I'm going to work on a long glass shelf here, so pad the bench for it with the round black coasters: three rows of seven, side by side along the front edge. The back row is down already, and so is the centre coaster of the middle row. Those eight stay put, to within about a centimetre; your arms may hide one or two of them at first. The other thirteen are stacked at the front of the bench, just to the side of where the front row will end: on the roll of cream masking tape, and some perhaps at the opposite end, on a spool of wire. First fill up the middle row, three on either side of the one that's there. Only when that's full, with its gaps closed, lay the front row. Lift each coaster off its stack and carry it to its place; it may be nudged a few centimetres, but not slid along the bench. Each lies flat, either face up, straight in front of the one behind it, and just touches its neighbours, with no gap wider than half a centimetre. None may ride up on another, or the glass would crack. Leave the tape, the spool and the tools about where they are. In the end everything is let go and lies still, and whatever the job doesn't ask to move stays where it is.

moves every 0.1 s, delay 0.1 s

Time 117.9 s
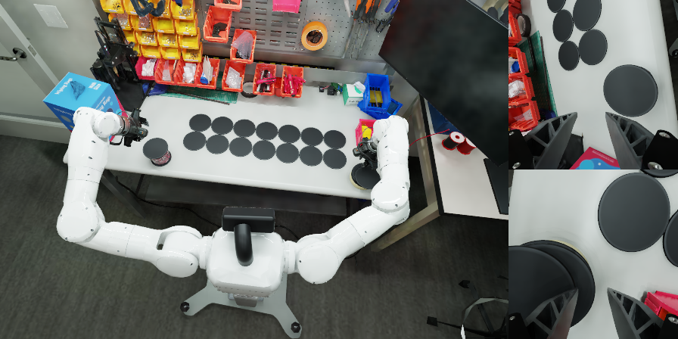C561 R630786418498600509484491598031e612705333 L396747432519585550470553421031e385704317

R502486496514501502500
R502486487514500503500
R502491477511500503500
R503494471513500504500
R503493468516500505500
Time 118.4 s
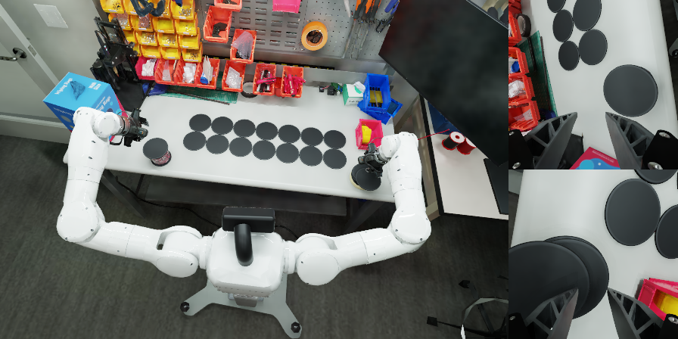C561 R633781409498596529484471594031e619716311 L396747432519585550470553421031e385704317

R501492469519500506500
R499489472522500507500
R500489472522500506500
R504490470521500505500
R505496469518501504500e473535452
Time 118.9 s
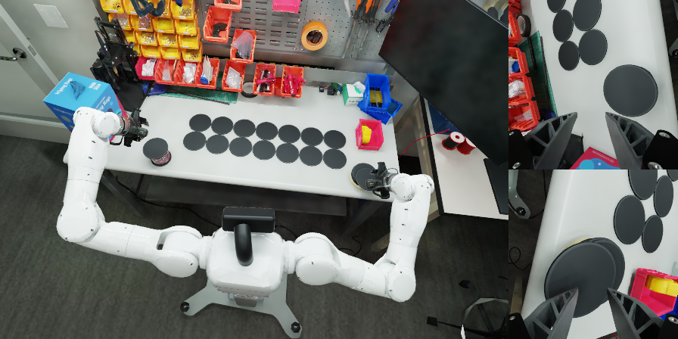C561 R634777394491580559485440579031e616750284 L396747432519585550470553421031e385704317

R507504468514502504500e474518450
R506518476507501502500
R503527489503501501500
R498523504e497498491
R495518511e504492497
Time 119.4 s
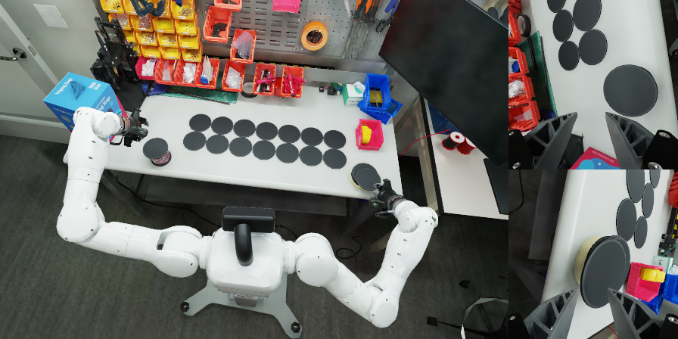C561 R636784386490570571488429569031e606760271 L396747432519585550470553421031e385704317

R497515511
R497513510
R498506507500500501494
R499502503500500501494
R500490501500500500490
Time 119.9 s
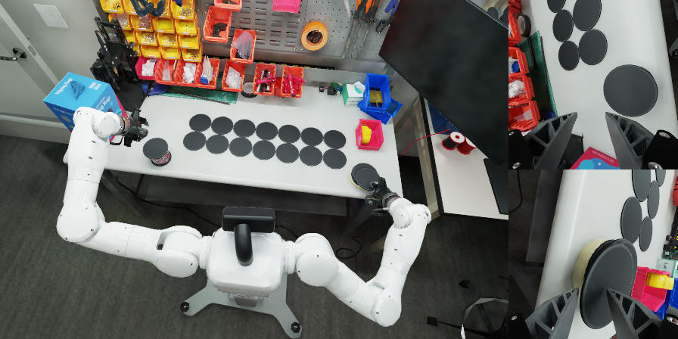C561 R635788390489571570489430570026e608757272 L396747432519585550470553421031e385704317

R500479501500500500493
R501470504501500500490
R500470507501500500493
R499473510500501500491e513479505
R499476512500501499494e513477505
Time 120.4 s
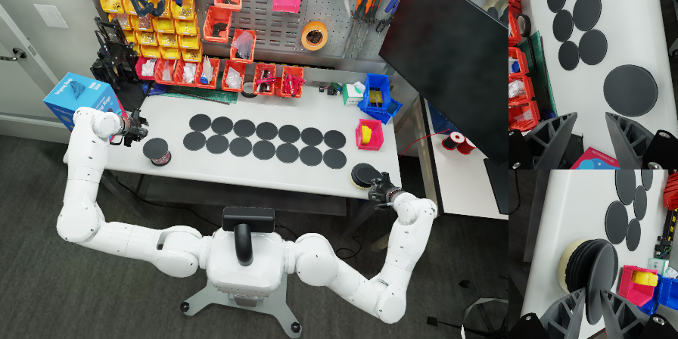C561 R634776393488570570489429570013e611754274 L396747432519585550470553421031e385704317

R500484510500500499487
R500488509500500500490
R500489506500501500495
R501488502
R501483500e505488501
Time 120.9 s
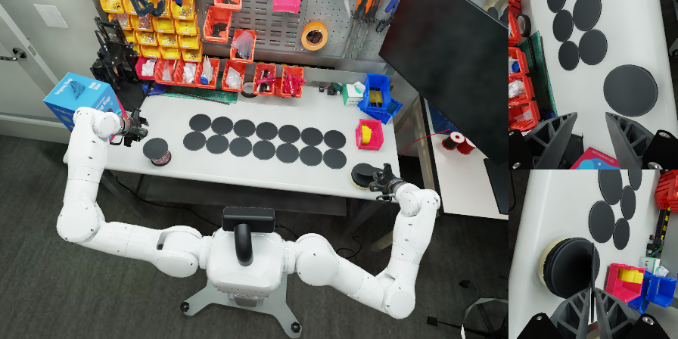C561 R634769396489571570489430570004e615747276 L396747432519585550470553421031e385704317

R500478501e506485502
R502486501
R502496500
hold
hold
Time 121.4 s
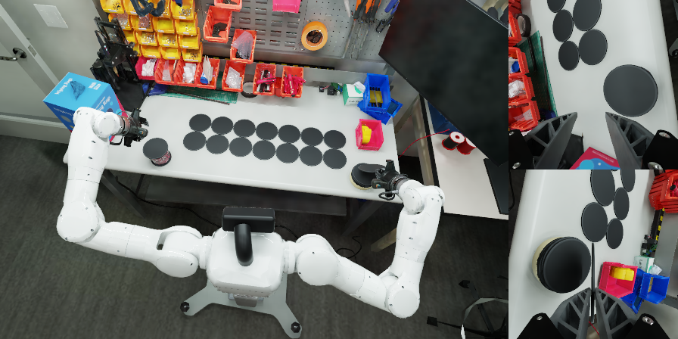C561 R634763396489571570488429570004e616744276 L396747432519585550470553421031e385704317

hold
R486501501
R471501502500499500497
R465500503
R465501503e501493495
R463501504500498500497e501490495
R463502502499497500497
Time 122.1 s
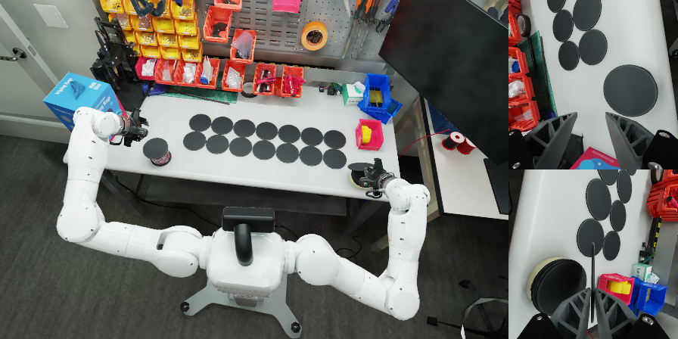C561 R619763398488570570488429569004e616743275 L396747432519585550470553421031e385704317

R463502503500497500497
R462501505500497500497
R462502504500496499497
R462502505500496499497
R461503505500496500497e505488507
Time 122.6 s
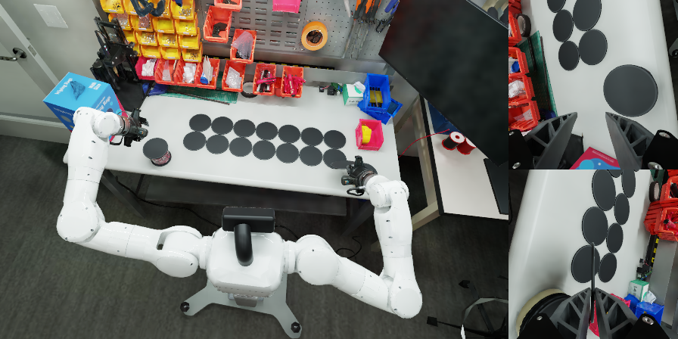C561 R601764401486571569485429569004e617740277 L396747432519585550470553421031e385704317

R462503505500496500497e505486508
R463503504499495499497
R462503505500495499497
R462503505500495500497
R462505504499495500497
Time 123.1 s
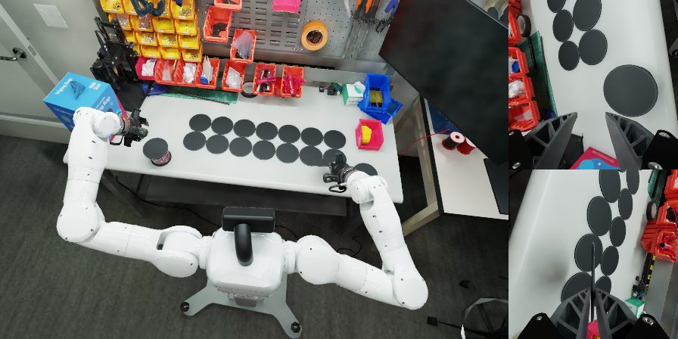C561 R583765404481571568481429568004e620735282 L396747432519585550470553421031e385704317

R462504506500495500497
R462504505500494500497
R462504505500494500497
R462504505500495500497
R462505504499495499497
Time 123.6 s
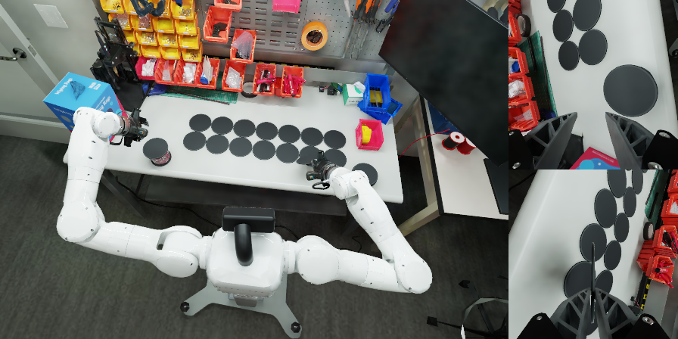C561 R566766408475570567476429566004e622728293 L396747432519585550470553421031e385704317

R462505504499494499497
R462504505500494500497
R464504504500494500497
R463505503500494499497
R462505503500495499497
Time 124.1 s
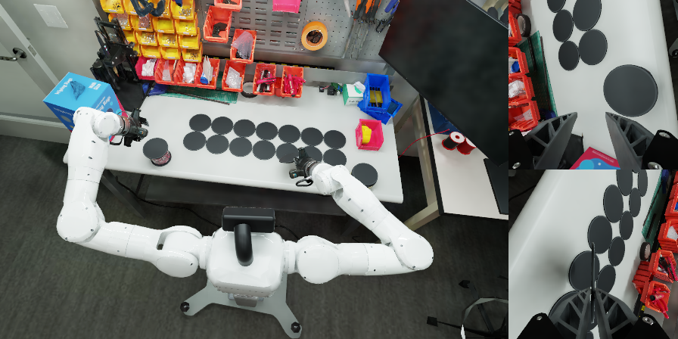C561 R548767411470570564470429563004e622721307 L396747432519585550470553421031e385704317

R463505503499495500497
R463504502499495500497
R464503503500495499497e489495533
R464503502501495499497e488498533
R463504501500495500497
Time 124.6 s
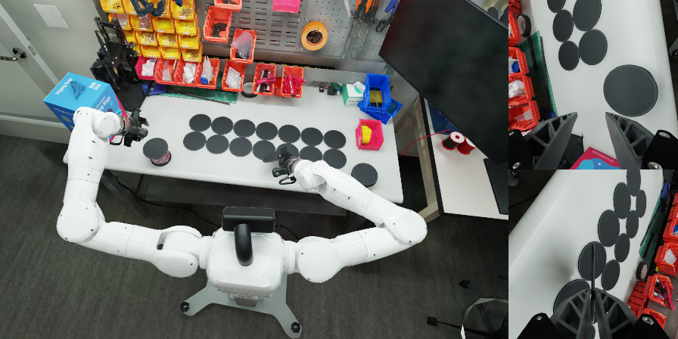C561 R530769413465571561464429561004e618715323 L396747432519585550470553421031e385704317

R462504500500496500497
R463502501500496500497
R462502500500496500497
R463502501500496500497
R463502500500496500497
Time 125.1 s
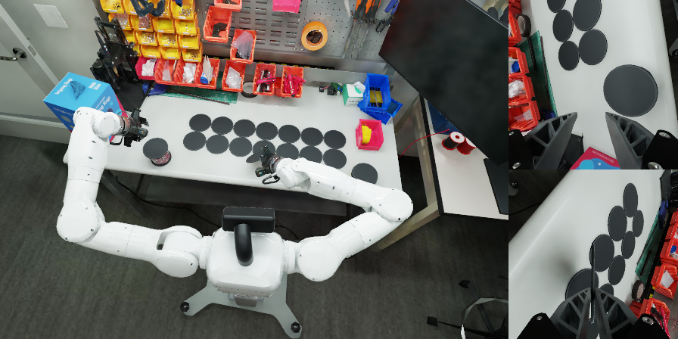C561 R511770414461571558460430559004e610712338 L396747432519585550470553421031e385704317

R463502501500497500497
R462502500501497500497e475503528
R463503500501497500497e475505526
R463504499
R462504500500498501497
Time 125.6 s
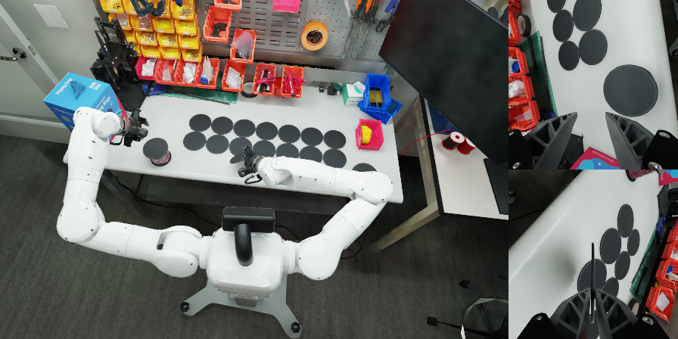C561 R494772415459571557458430557004e598712352 L396747432519585550470553421031e385704317

R462504500
R464507501
R463508501500499500497
R464509500
R465512501
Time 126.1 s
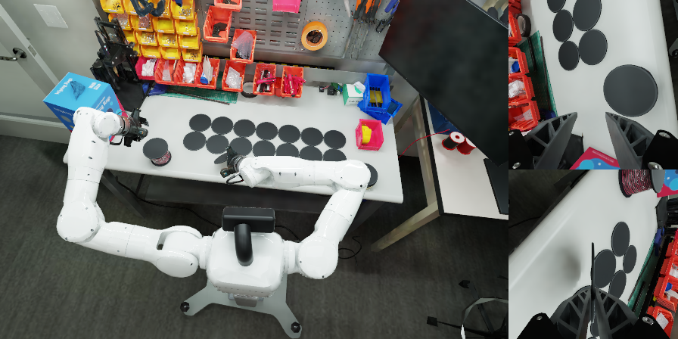C561 R476775416458571556457429556004e583714363 L396747432519585550470553421031e385704317

R466515501
R471516501
R476516502
R488514501500500500514
R498511498500500500509
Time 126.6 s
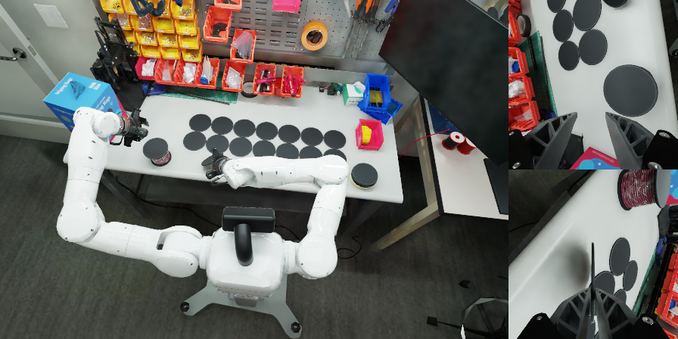C561 R463782416457571556457429556006e572718368 L396747432519585550470553421031e385704317

R504512496500500499515
R506514494500500499509e503502499
R506519494500500500516
R506522494500500500511
R504515496500500499507
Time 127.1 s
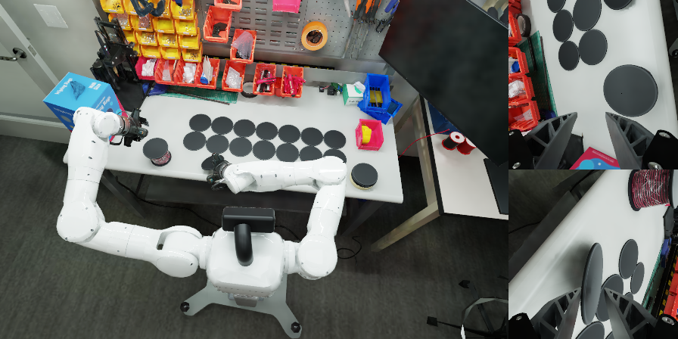C561 R465789414457571556457429556030e572721368 L396747432519585550470553421031e385704317

R503513497
R502512498
R503515496
R503511497
R503509498
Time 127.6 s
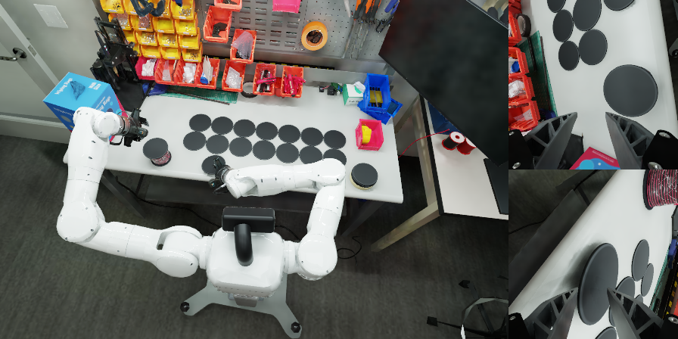C561 R466794413458571556457430556031e572724368 L396747432519585550470553421031e385704317

R503507498e501498500
R503506497e501496500
R504503497497499497500
R505502495493500494500
R505502495491500492500
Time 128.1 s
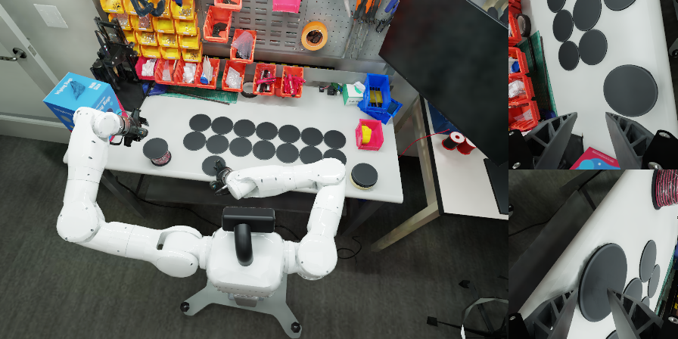C561 R467797411460575552455434560031e572723368 L396747432519585550470553421031e385704317

R503501497495500495500
hold
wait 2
R500500501
hold
R499500502
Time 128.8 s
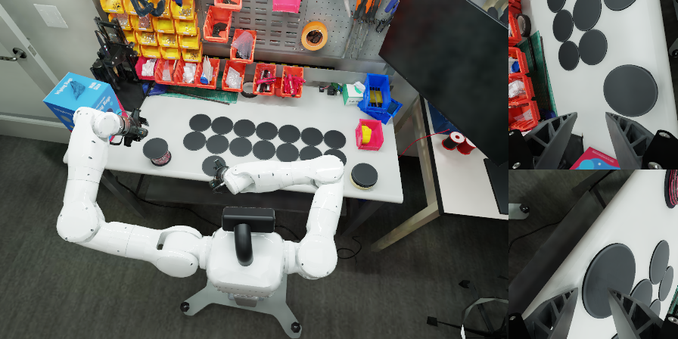C561 R468797410463579549452439563031e569719369 L396747432519585550470553421031e385704317

R498500504
R497500504
R497500504
R496500504
R496500504e496493500
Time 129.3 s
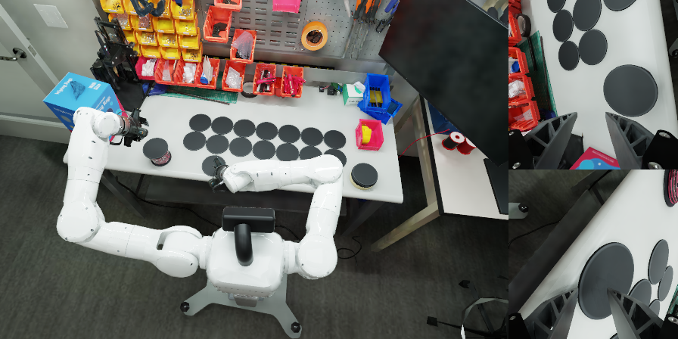C561 R466797412463579549452439563031e568718369 L396747432519585550470553421031e385704317

R497500504e496492500
R497500505
R498500503
hold
hold
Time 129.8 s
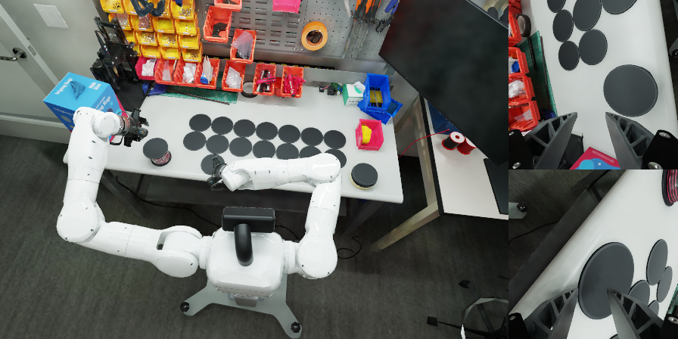C561 R466797414463579549452439563031e567717369 L396747432519585550470553421031e385704317

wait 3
R502496498
R504491495
R509482497
R511475500
R521477505
